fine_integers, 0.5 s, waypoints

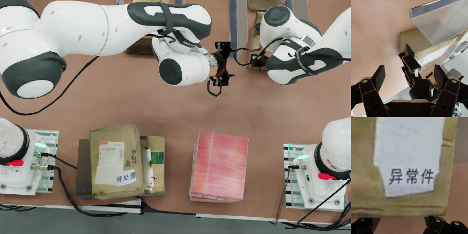R 336 -358 70, 6 -22 -97, -6 -97 22, 71. L 300 -198 170, 44 -59 -68, 85 1 53, 79. Camera -231 -14 1160, 31 0 -95, 4 -100 1
33642,-35794,7017,29143,-838,963,7128,30043,-19755,17017,17755,14869,-619,7943

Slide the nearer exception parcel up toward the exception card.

39049,-36136,7309,29773,-543,1292,7150,30147,-20005,16910,17758,14849,-642,7855
